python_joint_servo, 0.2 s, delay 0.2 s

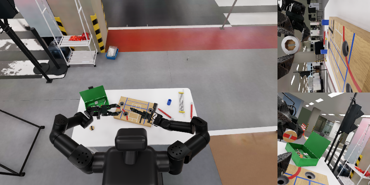R joints -67 -54 106 -112 -128 -15 19, 456 20 204, 49 87 -10, 30 -27 -91, 67. L joints -87 57 -133 -83 -105 41 40, 462 114 186, 18 -96 -22, 98 18 2, 43. Camera -108 -42 1327, 55 -1 -84, -2 -100 -1
right.servo_j([-1.168, -0.937, 1.849, -1.949, -2.234, -0.266, 0.331])
right.gripper.move(0.067)
left.servo_j([-1.520, 0.988, -2.319, -1.450, -1.826, 0.719, 0.697])
left.gripper.move(0.043)

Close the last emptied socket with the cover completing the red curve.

right.servo_j([-1.168, -0.878, 1.821, -1.875, -2.362, -0.170, 0.381])
right.gripper.move(0.068)
left.servo_j([-1.325, 0.885, -2.221, -1.280, -1.635, 0.905, 0.850])
left.gripper.move(0.000)
